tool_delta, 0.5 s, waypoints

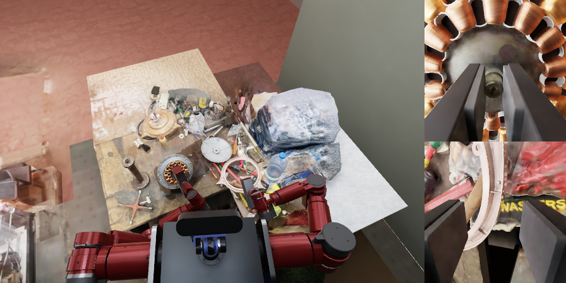R 183 1210 437, -3 92 39, 28 38 -88, 36. L -195 1187 528, -39 64 66, 32 77 -55, 11. Camera 1315, 0 85 53, 100 0 0

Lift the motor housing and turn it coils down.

R500500500500500500499 L499375461500549540489
